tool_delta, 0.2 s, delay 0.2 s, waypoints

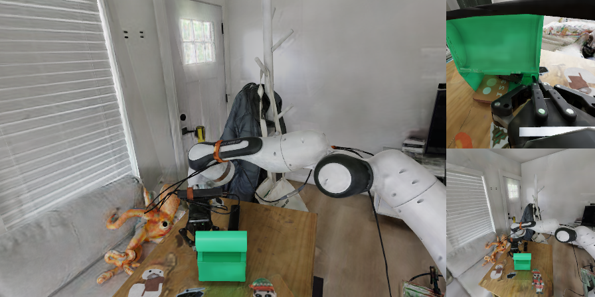R -104 543 552, 3 45 -89, -100 0 -3, 3. Camera 597, -2 36 93, 100 6 0

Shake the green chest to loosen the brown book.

R504500501508469497497
